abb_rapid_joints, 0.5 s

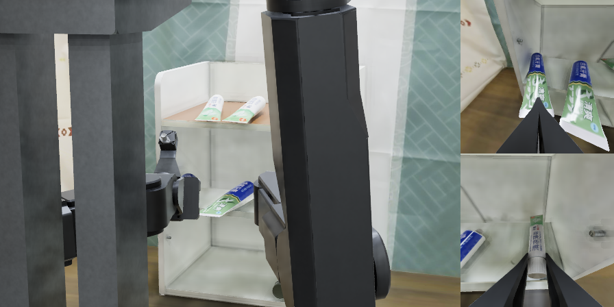R joints -8 3 27 -87 -5 -28 23, 497 -106 188, 94 -2 -34, -1 -100 1, 27. L joints -1 -1 -35 94 -1 46 -23, 423 102 190, 93 18 -33, 19 -98 2, 0. Camera -768 -379 532, 93 30 -20, 31 -95 0
T_ROB_R: MoveAbsJ [-7.7,3.5,27.1,-86.8,-4.6,-28.1,22.7], vmax, fine, tool0;
T_ROB_R: g_MoveTo 26.8;
T_ROB_L: MoveAbsJ [-0.5,-1.2,-35.0,94.2,-1.2,45.6,-23.0], vmax, fine, tool0;
T_ROB_L: g_MoveTo 0.0;

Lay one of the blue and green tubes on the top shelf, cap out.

T_ROB_R: MoveAbsJ [-7.5,3.1,27.1,-86.6,-5.1,-27.8,22.6], vmax, fine, tool0;
T_ROB_R: g_MoveTo 41.6;
T_ROB_L: MoveAbsJ [-4.3,-2.0,-36.3,96.9,-3.4,46.6,-23.0], vmax, fine, tool0;
